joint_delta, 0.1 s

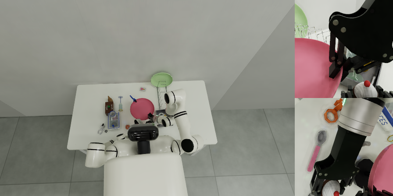R joints 105 92 -35 116 -6 -46 -110, 323 -59 115, 43 32 -84, 67 51 54, 6. L joints -12 -117 -30 -71 10 -1 150, 286 -91 51, 44 -75 -49, -86 -51 1, 49. Camera -187 -10 1438, 46 -3 -89, -9 -100 -1

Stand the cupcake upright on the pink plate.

R500500500500500500500494 L532507504483504486505498
